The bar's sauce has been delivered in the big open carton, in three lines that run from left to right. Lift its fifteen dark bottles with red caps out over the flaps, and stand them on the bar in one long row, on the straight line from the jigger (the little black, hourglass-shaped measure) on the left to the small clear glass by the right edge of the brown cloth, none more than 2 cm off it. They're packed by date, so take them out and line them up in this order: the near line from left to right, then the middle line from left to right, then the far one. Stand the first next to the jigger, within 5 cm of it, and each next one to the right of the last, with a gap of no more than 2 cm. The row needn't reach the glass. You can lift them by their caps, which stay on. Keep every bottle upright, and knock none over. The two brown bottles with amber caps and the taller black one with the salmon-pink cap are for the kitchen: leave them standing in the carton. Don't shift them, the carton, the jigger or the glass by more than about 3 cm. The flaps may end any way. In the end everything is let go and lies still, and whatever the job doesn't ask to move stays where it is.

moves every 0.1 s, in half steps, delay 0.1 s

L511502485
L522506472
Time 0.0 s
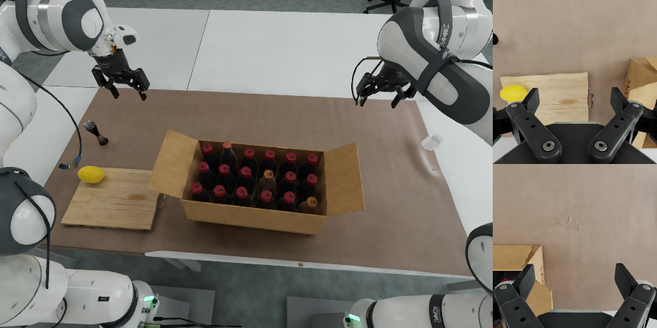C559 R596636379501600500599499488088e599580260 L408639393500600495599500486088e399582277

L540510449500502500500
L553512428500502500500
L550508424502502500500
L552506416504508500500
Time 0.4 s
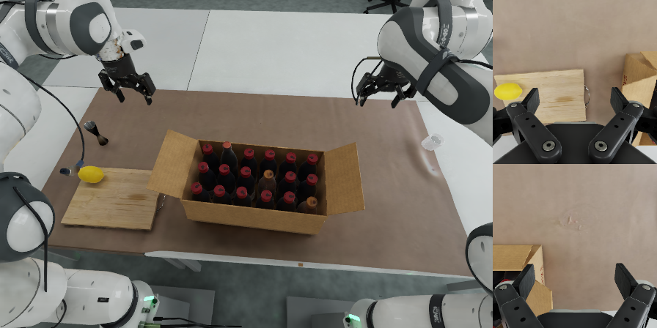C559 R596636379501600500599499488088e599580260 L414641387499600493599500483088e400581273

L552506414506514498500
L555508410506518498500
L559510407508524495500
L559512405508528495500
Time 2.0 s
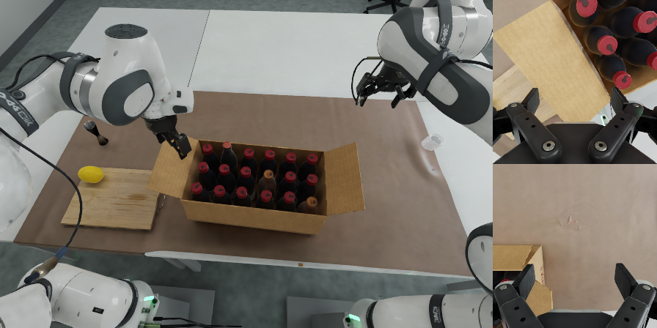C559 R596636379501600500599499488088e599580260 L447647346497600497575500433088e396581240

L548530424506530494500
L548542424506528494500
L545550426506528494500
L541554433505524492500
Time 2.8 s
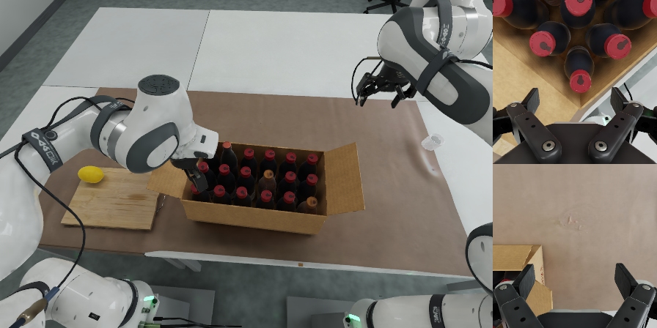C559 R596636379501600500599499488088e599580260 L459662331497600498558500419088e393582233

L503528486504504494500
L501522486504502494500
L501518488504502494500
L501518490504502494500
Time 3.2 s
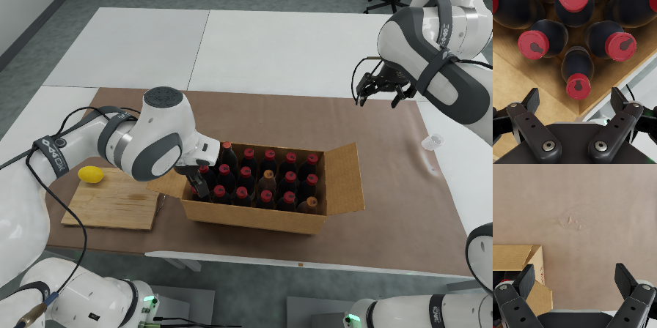C559 R596636379501600500599499488088e599580260 L459666330497600499557501418088e393583233

L501518490504502494500
L503518490504502494500
L503518490501502492500
L503516490501502492500
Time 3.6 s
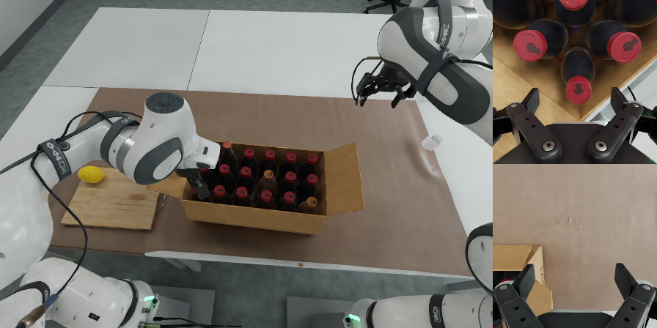C559 R596636379501600500599499488088e599580260 L459669330497600499557501418088e393583233

L501510492502502494500
L501504492504502494500
L504502494504502494500
L504500494504502494500
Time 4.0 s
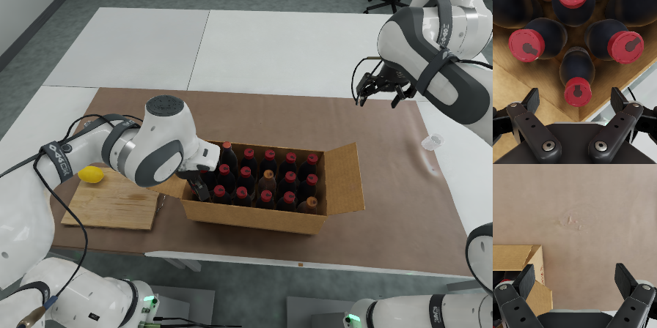C559 R596636379501600500599499488088e599580260 L459670330498600499557501418088e393583233

L503500492502502494500
L499498492
L497498492
L498496496
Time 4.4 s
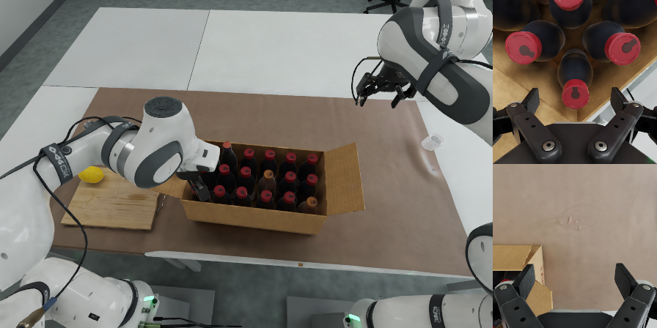C559 R596636379501600500599499488088e599580260 L460671329500600499557499417088e392583232

L498498498
hold
hold
hold
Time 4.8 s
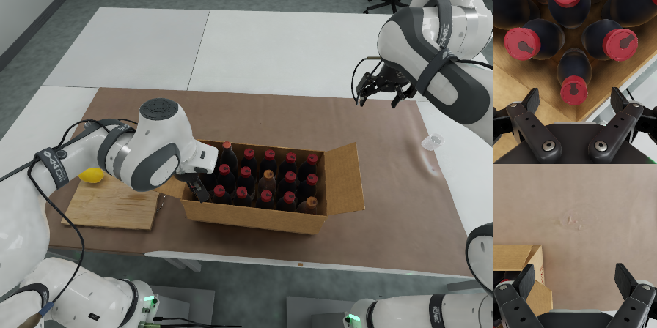C559 R596636379501600500599499488088e599580260 L459670328500600500556500417088e392583230

hold
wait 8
L500500502500500500460
L502500502500500500460
L502500502500500500460
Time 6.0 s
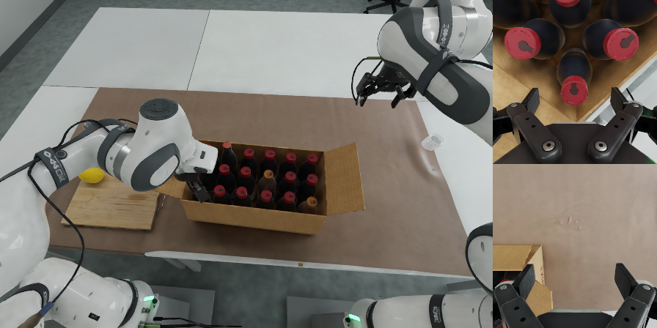C559 R596636379501600500599499488088e599580260 L459670328500600500557500418073e392583230

L502500502500500500460
L502500502500500500460
L502498502500500500460
L500498500500500500462
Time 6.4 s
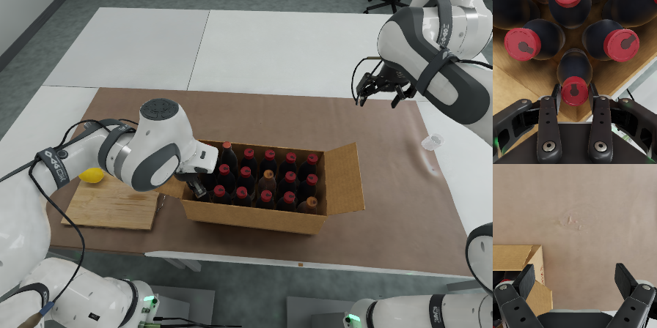C559 R596636379501600500599499488088e599580260 L459671329500600500557500418032e392583231

L500498500500500500469
L500498500500500500469
L500498500500500500469
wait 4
L500480500
L500464500
L500426500
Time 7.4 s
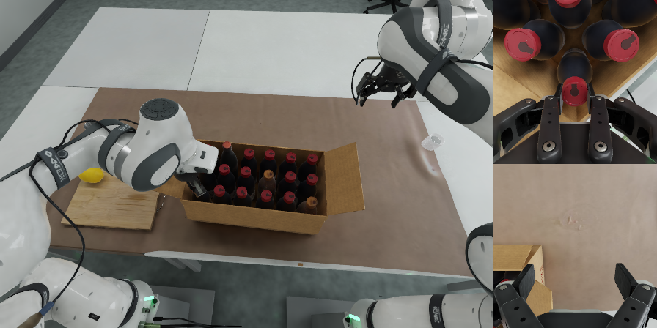C559 R596636379501600500599499488088e599580260 L459670329500600500557500418031e392583231

L500388500
L498352502500498500490
L496328502
L492318501502494500490
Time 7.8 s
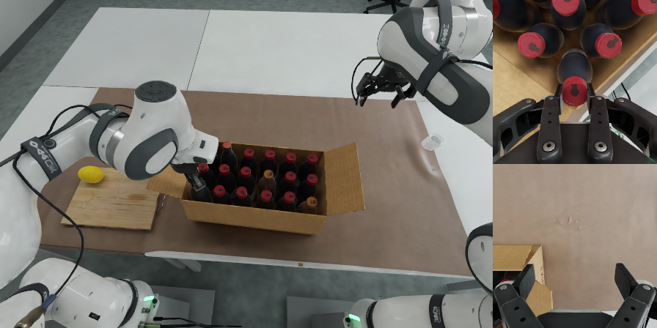C559 R596636379501600500599499488088e599580260 L461655329501600498556498417031e392583231

L488316501504494502490
L488318501504492502490
L488320503504490504490
L481324513502488506490
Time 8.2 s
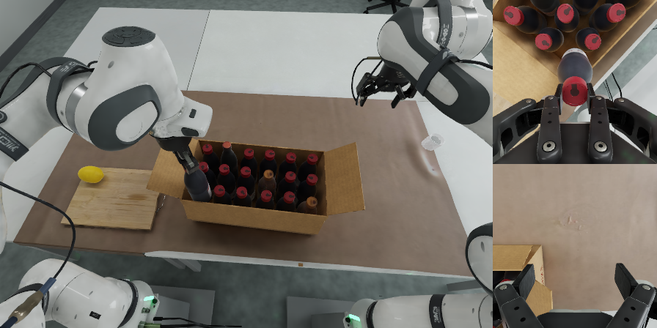C559 R596636379501600500599499488088e599580260 L461629327503600499556498417031e393583232

L474328526502486506490
L446346554500486506490
L423362576500484506490
L410400585501484508490
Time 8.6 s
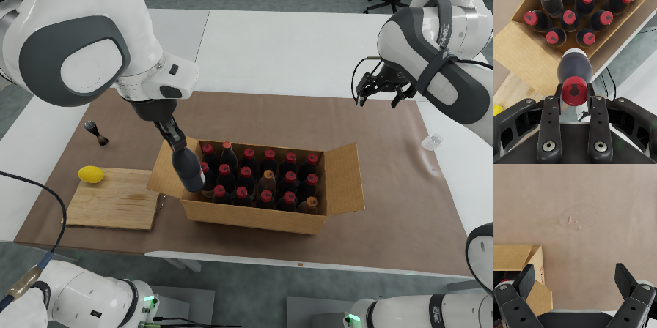C559 R596636379501600500599499488088e599580260 L457607330503600499559498420031e395581237

L406432587501488508490
L410456581503490508490
L428468560503494508490
L428478554503494508490
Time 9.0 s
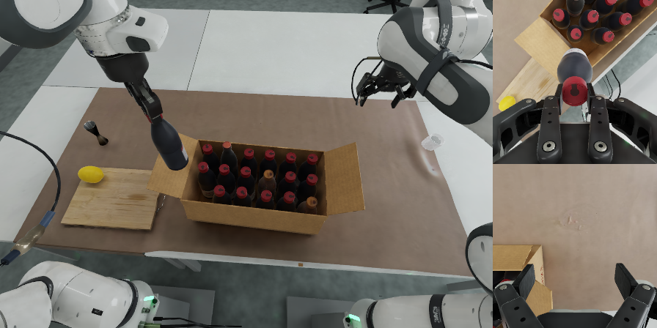C559 R596636379501600500599499488088e599580260 L446600342503600499563497422031e397580246

L422484554503494508490
L412488559503492508490
L422488552503492508490
L422494554505492508490
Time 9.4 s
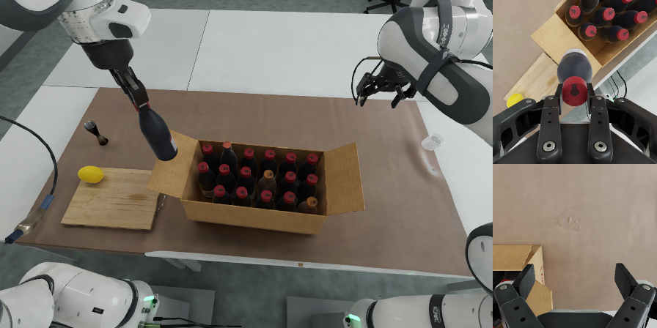C559 R596636379501600500599499488088e599580260 L437601349503600498564496423031e397579250

L422500558505492508490
L417504564505492508490
L428502556505494508490
L426506560505494508490
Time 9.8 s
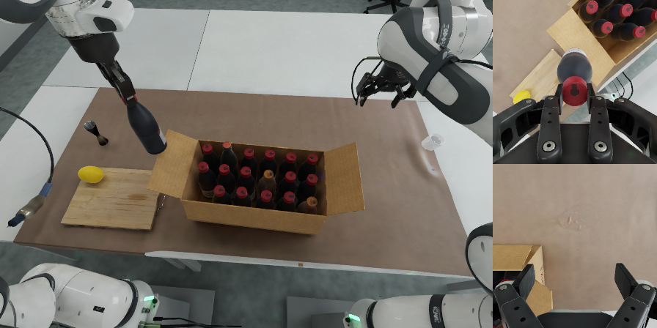C559 R596636379501600500599499488088e599580260 L427603356503600497566496425031e397579253

L426510562507494508490
L419514566507492508490
L430510555505492508490
L428516554505494508490
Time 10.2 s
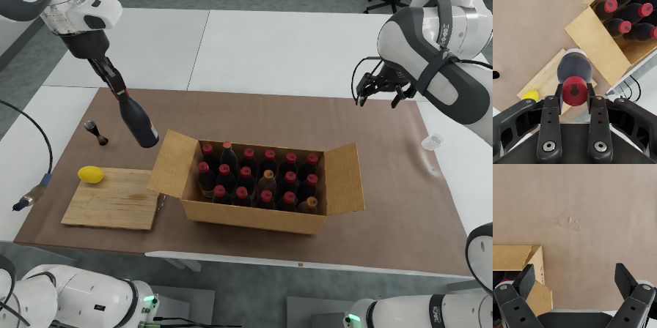C559 R596636379501600500599499488088e599580260 L419607364503600498567496426031e397579257

L428520556505494508490
L422524560505494508490
L432520549505494508490
L430524549505494510490
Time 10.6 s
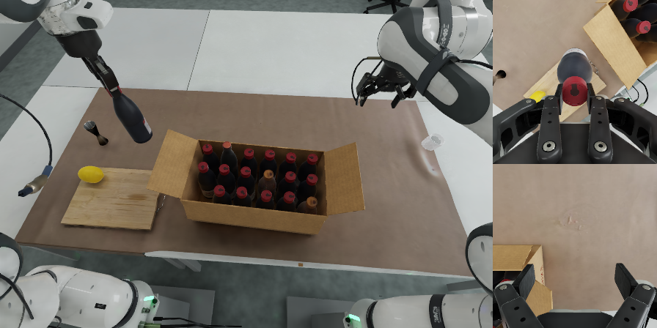C559 R596636379501600500599499488088e599580260 L411612372504600498569496427031e396579261

L430528551505494510490
L424534556505494510490
L435528545503494508490
L433534545503494508490
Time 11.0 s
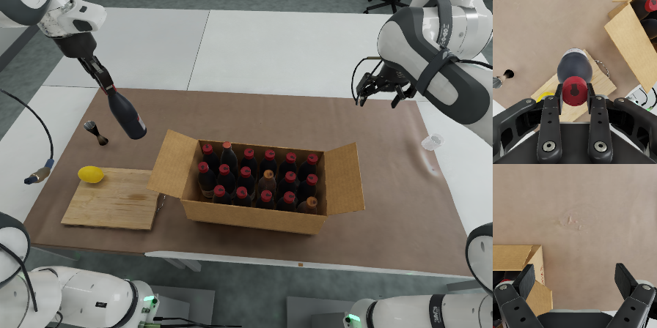C559 R596636379501600500599499488088e599580260 L403617380504600499570496429031e396579266

L433536545503494508490
L430540549503494508490
L441532541503496508490
L441536541503496508490
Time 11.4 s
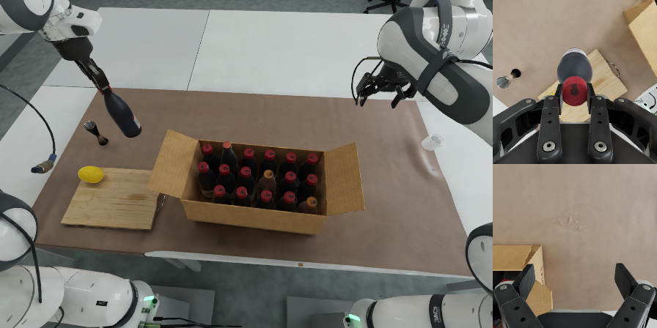C559 R596636379501600500599499488088e599580260 L394624387503600499572497430031e396580271

L441540543503496508490
L435544547503494508490
L445536538502496506490
L445540538502496506490
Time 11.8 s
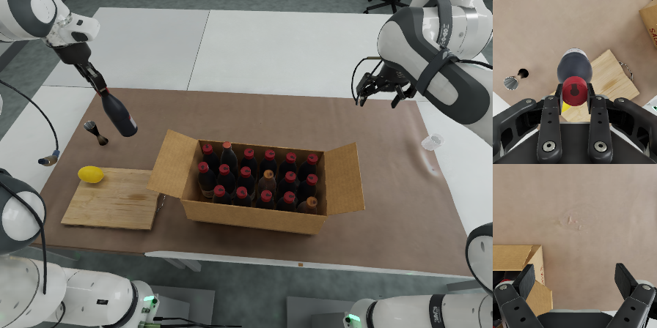C559 R596636379501600500599499488088e599580260 L387632393502600499573497432031e396581276

L447542540502496506490
L445548544502496504490
L455538536
L455542536
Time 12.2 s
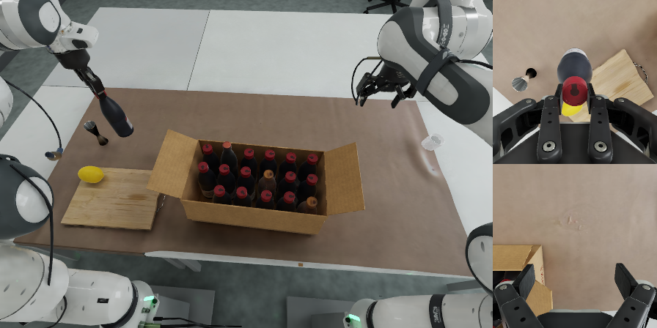C559 R596636379501600500599499488088e599580260 L379640399501600499574498432031e395583282

L457544537502496502490
L453550542504496502490
L463540535
L462546533
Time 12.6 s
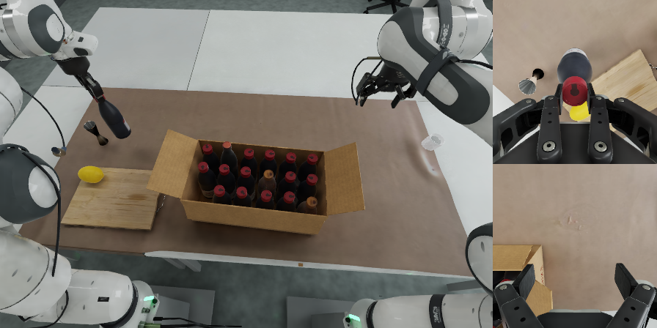C559 R596636379501600500599499488088e599580260 L372649404500600499575499433031e394585287

L462550531502496500490
L458554531
L466544525
L469542518
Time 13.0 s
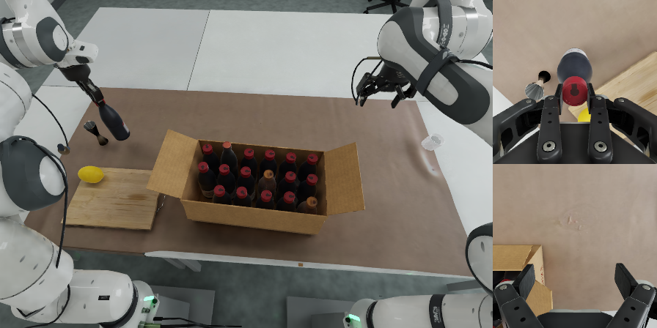C559 R596636379501600500599499488088e599580260 L366659409501600498575498434031e393587292

L475534512
L478528506
L482524501
L486520499
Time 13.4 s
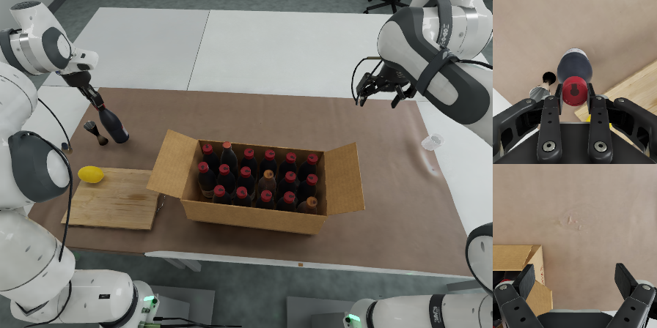C559 R596636379501600500599499488088e599580260 L362666410501600498576498435031e392589296

L490514499
L492510497
L492508497
L492508497
